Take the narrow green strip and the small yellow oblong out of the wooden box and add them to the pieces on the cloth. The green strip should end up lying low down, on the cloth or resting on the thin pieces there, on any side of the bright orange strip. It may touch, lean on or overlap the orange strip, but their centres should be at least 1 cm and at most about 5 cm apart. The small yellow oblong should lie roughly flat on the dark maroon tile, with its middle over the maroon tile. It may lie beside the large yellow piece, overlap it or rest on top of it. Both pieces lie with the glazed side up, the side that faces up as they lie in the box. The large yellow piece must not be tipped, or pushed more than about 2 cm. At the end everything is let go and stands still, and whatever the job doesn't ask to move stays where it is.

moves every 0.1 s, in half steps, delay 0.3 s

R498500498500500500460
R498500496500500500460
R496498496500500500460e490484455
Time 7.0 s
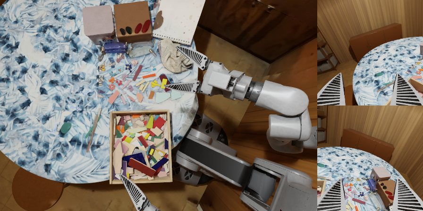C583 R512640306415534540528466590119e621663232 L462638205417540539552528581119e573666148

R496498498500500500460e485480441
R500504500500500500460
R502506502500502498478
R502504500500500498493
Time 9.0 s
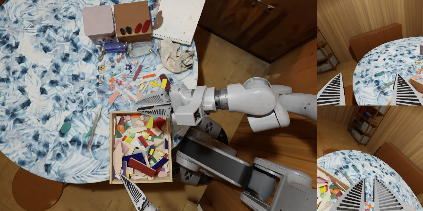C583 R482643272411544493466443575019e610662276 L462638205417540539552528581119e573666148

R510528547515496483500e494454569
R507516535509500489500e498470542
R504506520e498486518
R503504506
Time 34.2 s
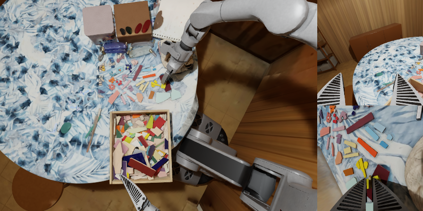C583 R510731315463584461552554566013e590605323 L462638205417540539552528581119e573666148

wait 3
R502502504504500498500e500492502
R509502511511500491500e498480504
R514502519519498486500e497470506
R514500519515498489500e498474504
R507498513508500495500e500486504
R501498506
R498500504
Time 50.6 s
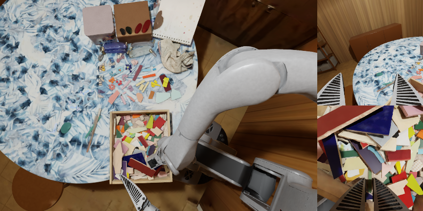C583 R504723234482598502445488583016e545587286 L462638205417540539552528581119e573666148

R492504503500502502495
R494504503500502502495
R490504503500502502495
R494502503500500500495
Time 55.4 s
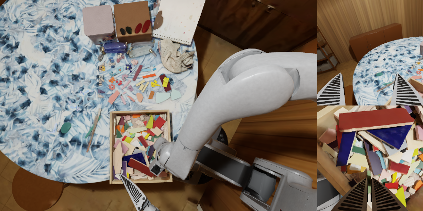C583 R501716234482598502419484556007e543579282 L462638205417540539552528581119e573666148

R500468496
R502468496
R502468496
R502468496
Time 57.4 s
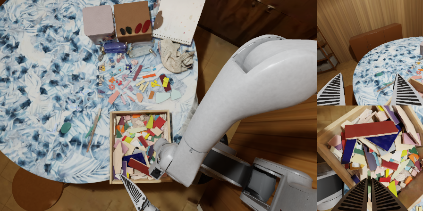C583 R501704234482598501419485557007e545571285 L462638205417540539552528581119e573666148

R432516663493542495500e527532558
R445518696493548493500e534536565
R469516718495550490500e538538565
R498516725497550490500e542538561
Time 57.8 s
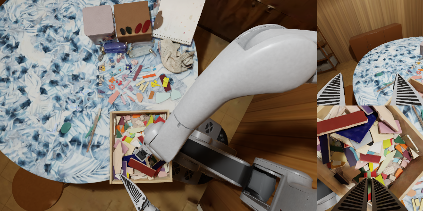C583 R489706256486599499432491573007e549575292 L462638205417540539552528581119e573666148

R525514717497548490500e543536554
R541512691497544492500e540532547
R545510649499534494500e533526535
R534506591502520496500e520518520
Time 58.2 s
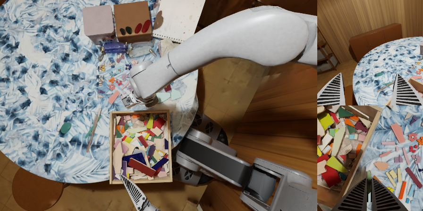C583 R488708298493600499460498592007e556581304 L462638205417540539552528581119e573666148

R518504541502508496500e507510505
R507504513
R503504506
R503504506
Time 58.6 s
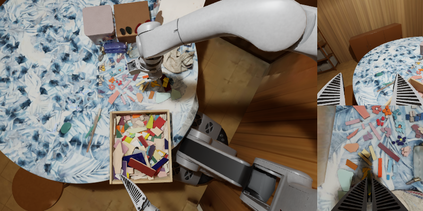C583 R494709318496600499476499597007e561584309 L462638205417540539552528581119e573666148

R503504506
R503504506
R502502504
hold
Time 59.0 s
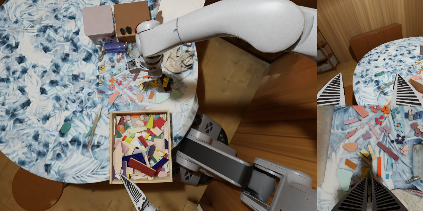C583 R494709318496600500476499597007e561585309 L462638205417540539552528581119e573666148

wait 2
R496510504e500510500
R485538509e491538489
R475570508498500502500e482572476
R474594502e483594463
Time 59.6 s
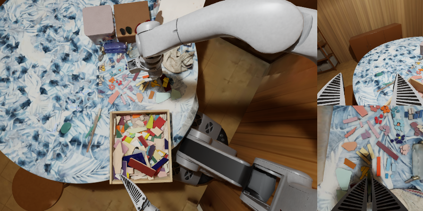C583 R495710320496600501476499597007e560588308 L462638205417540539552528581119e573666148

R486602497498498500500e486602457
R497592490e492592457
R501564488e499562472
R501532490e501528488
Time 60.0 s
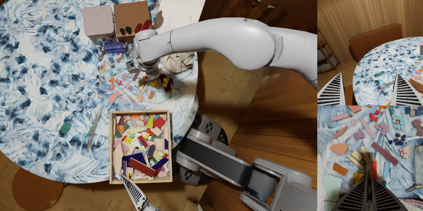C583 R491726323496600500476499597007e558601303 L462638205417540539552528581119e573666148

R497508492
R495500494
R494498497
R494498497
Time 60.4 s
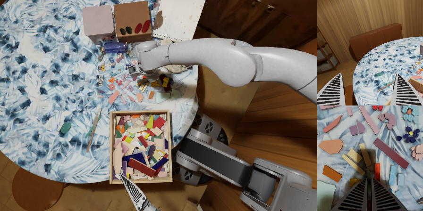C583 R492734322497600500475499597007e557610298 L462638205417540539552528581119e573666148

R494498497
R494498497
R494498497
R496498498
hold
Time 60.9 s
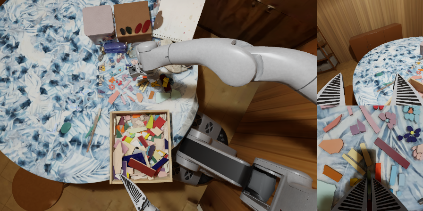C583 R491734322496600500475499597007e557610298 L462638205417540539552528581119e573666148

R498500500500498500514
R498500500500498500505
hold
R502500504
R502500504
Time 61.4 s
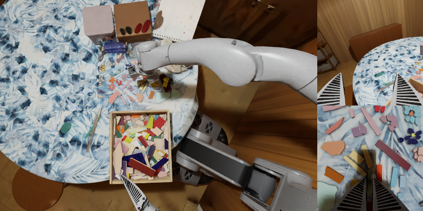C583 R491734321496600499475500597015e557610298 L462638205417540539552528581119e573666148

hold
hold
hold
hold
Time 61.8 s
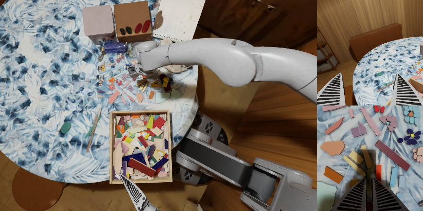C583 R491734321496600500474499597012e557609299 L462638205417540539552528581119e573666148

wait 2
R502492502e501490508
R506472503e506466524
R511444507500504500500e512438539
R516420503e518420549
R520412500e527416550
R519418492500500502500e528426542
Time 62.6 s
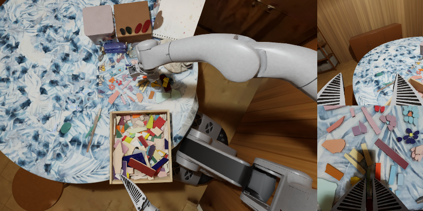C583 R492729321496600500474499597012e558604302 L462638205417540539552528581119e573666148

R513442493e520450526
R506470495e509478511
R500490498
hold
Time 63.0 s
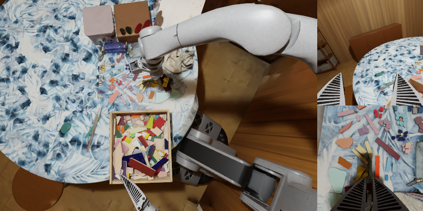C583 R496715321496600501474498596012e562592310 L462638205417540539552528581119e573666148

hold
hold
hold
hold
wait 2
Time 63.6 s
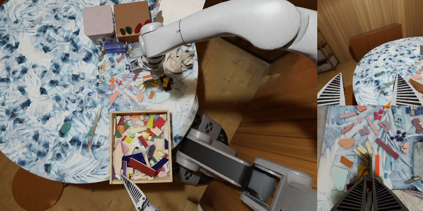C583 R496714321496600500474498597012e563590311 L462638205417540539552528581119e573666148

hold
hold
hold
hold
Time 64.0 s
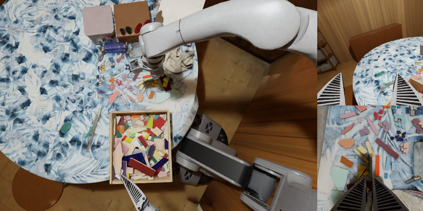C583 R496714321496600500474499597012e563590311 L462638205417540539552528581119e573666148

hold
hold
hold
hold
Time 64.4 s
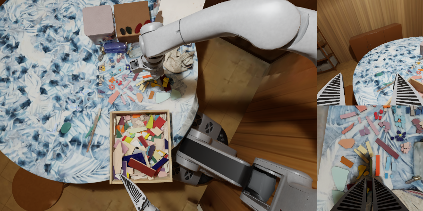C583 R496714321496600500474499597012e563590311 L462638205417540539552528581119e573666148

done
